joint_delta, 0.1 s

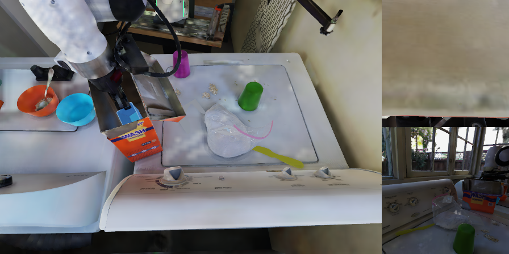R joints -22 38 32 -91 -18 123 66, 684 67 89, -3 6 -100, 77 63 2, 2. Camera 943 335 555, -45 -10 -89, -24 97 1

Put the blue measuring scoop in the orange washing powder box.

R515521491515490510515498
